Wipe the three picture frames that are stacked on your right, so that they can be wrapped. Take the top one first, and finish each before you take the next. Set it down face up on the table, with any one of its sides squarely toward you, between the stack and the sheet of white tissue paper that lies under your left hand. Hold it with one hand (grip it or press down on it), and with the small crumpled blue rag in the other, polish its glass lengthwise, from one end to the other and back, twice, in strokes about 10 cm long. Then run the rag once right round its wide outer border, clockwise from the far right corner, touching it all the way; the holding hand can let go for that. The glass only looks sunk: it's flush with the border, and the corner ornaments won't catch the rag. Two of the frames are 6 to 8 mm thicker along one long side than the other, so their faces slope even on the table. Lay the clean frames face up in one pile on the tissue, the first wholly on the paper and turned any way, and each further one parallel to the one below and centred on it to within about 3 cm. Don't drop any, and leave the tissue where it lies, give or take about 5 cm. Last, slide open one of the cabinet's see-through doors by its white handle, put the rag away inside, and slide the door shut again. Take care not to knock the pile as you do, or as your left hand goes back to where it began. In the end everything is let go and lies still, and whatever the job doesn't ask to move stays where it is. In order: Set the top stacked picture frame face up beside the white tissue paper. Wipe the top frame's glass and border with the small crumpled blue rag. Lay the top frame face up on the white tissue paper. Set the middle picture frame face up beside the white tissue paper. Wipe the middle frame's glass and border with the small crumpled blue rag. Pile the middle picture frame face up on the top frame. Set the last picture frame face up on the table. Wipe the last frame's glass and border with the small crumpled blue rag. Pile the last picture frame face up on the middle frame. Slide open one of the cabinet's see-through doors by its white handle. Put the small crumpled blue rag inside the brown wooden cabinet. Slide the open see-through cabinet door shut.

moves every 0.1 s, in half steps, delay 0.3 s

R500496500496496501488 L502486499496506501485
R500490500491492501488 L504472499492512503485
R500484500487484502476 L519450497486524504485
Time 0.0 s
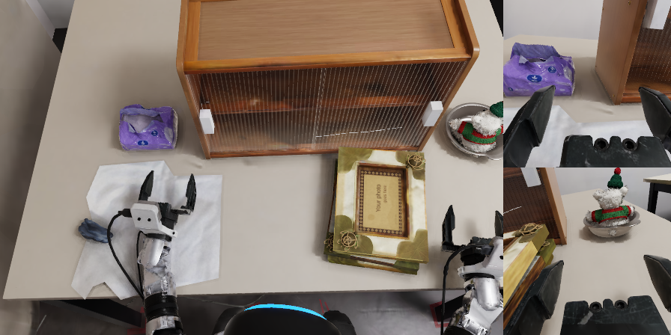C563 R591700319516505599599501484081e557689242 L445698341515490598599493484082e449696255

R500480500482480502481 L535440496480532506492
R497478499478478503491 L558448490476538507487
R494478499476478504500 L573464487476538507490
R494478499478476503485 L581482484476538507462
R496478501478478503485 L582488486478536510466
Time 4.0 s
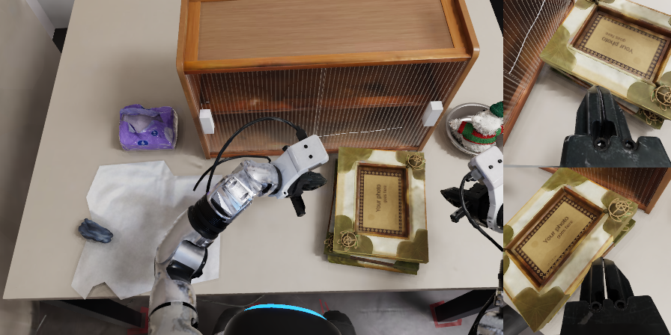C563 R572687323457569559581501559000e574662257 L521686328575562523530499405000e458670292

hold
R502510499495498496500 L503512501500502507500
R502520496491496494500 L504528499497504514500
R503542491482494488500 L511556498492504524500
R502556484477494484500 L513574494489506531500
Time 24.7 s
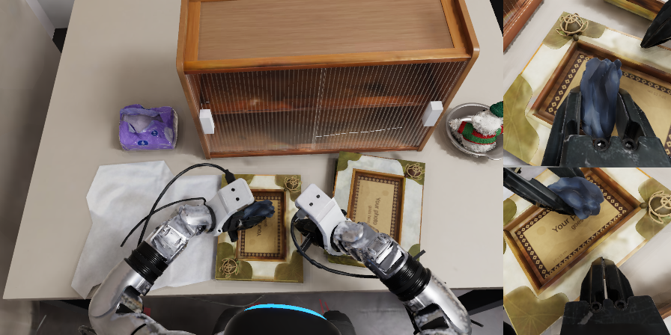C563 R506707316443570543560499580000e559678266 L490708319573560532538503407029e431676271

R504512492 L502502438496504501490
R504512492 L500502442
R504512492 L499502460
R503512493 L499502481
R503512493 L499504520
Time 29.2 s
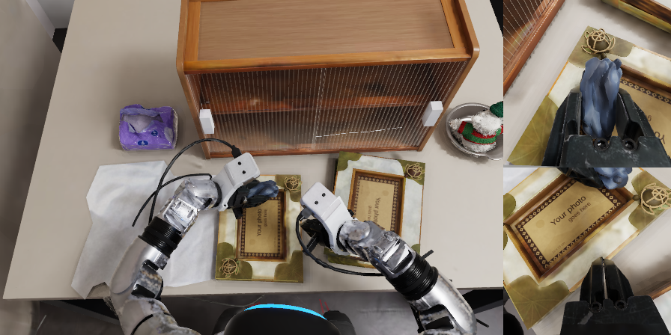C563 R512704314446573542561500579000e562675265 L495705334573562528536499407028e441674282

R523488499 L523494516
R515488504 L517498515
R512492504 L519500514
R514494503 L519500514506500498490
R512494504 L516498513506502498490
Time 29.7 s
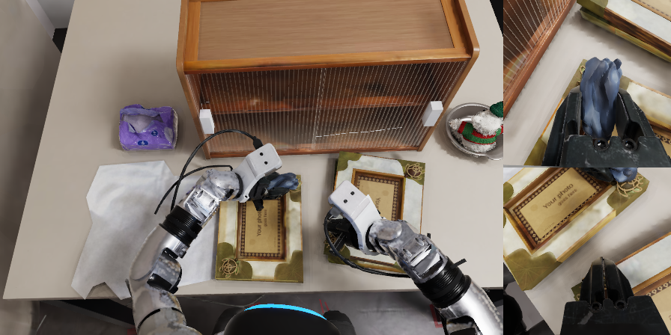C563 R520701313444572541560501580000e569671261 L503705336573563527537497407028e448674287

R511494505 L516496513506502498490
R508496504 L512492511506502498490
R506496506 L507496507
R505494504 L504502507
R505494504 L505504504
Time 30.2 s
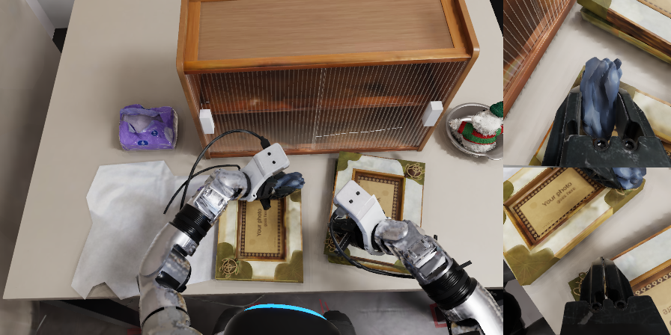C563 R522701312444572541560501580000e570670260 L506708338573563528537498407028e451675287

R505494504 L502504503
R502496503
hold
hold
hold
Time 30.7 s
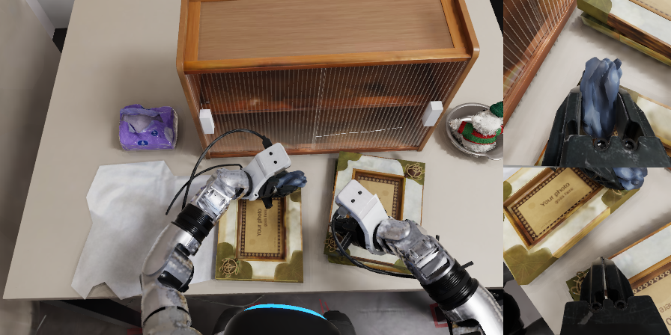C563 R522700313444572542561501580000e570670260 L507708338574561528536499407028e452675288

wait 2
L500502493
L499502484
L498502458
L498502436
L502502420
L503500414
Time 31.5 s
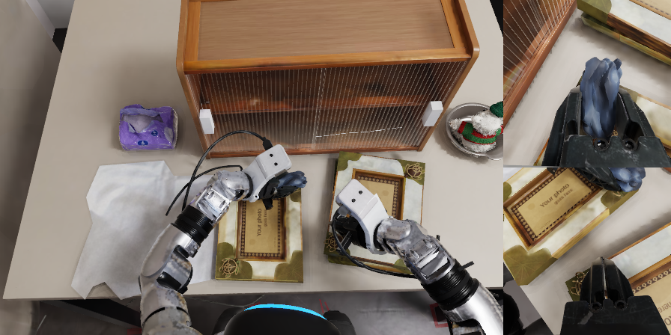C563 R522700313444572542561500579000e570670260 L506708337573561531537503407028e449676286

L503502411
L502502412
L502500412
L499500412
R493500500 L499500412
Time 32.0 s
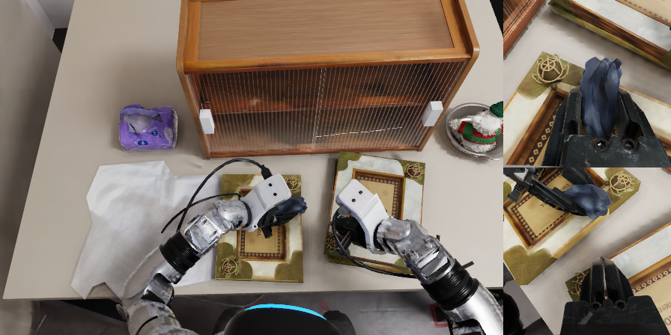C563 R522700313444572542561500579000e570670260 L506708321573561531538502407028e442681277

R484500501 L498500415
R456502503 L498502415
R433504504 L498502415
R425520500 L483502432
R432534500 L471502450
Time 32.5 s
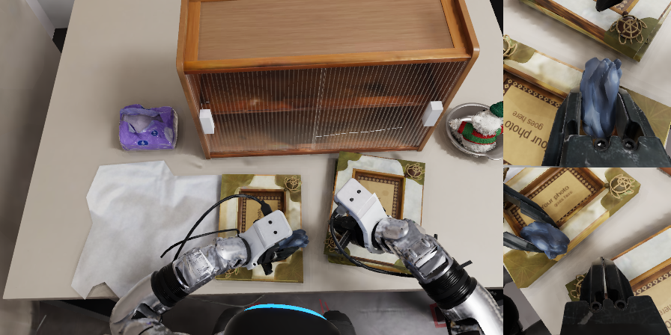C563 R520700314445571544561499579000e568671261 L506707303573561531538502408028e437684268

R456548498 L456502474
R476554499 L448504487
R490540499 L437504496
R492524498 L432504502
R496514493 L425504507
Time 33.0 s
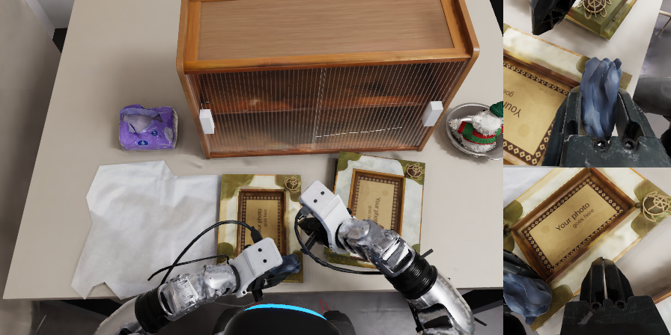C563 R507706315444572542561501579000e560677267 L499708294574561529536500407028e430681259

R496514491 L422502509
R498514489 L418502511
R498514489 L418502511
R498514489 L427502520
R498514489 L436502531
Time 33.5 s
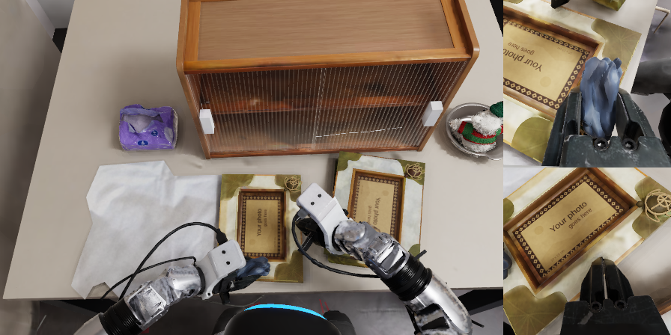C563 R506707316444570544561499579000e559678266 L484708293575561528536499407028e422672251

R498514489494498499500 L460502551
R498514489494498499500 L478502565
R498514489494498499500 L493502569
R499514488495498496500 L497508564
R499514488495500496500 L496510565
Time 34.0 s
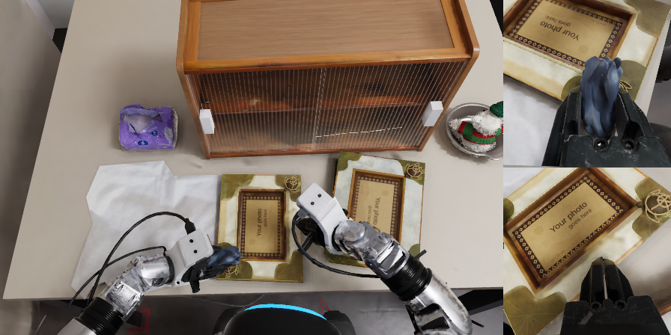C563 R506707316443570544561499579000e559678266 L473708303574560530537502407028e421669251

R499514488495500496500 L494510567
R499514488493498497500 L493510569
R499512488493498497500 L493508569
R499514488493498497500 L495506571
R501514490 L493504572
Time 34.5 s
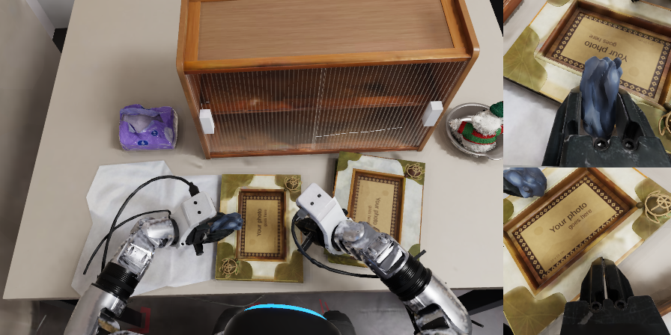C563 R506707316444570544561499579000e559678266 L474708319574560529536500407028e427674265

R501512490 L493504572
R501512490 L493502572
R499512488 L509502554
R501514490 L525502534
R501512490 L548500514
